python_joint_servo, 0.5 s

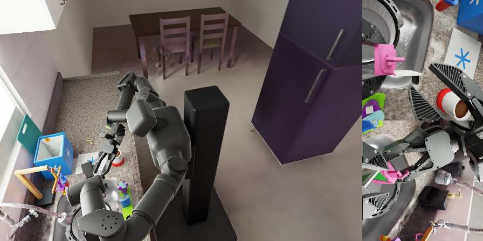R joints -51 -83 76 -150 -70 14 -16, 350 -41 183, 52 73 -43, 81 -59 -2, 40. L joints 69 133 67 -127 92 46 -1, 358 28 128, 11 -50 -86, -98 -22 1, 47. Camera 96 690 1164, -19 -70 -69, -96 26 0
right.servo_j([-0.891, -1.442, 1.335, -2.614, -1.213, 0.236, -0.273])
right.gripper.move(0.040)
left.servo_j([1.198, 2.315, 1.172, -2.224, 1.605, 0.796, -0.017])
left.gripper.move(0.047)

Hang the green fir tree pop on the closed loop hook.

right.servo_j([-0.951, -1.437, 1.294, -2.474, -1.151, 0.242, 0.102])
left.servo_j([1.188, 2.357, 1.143, -2.152, 1.320, 0.724, -0.344])
left.gripper.move(0.001)
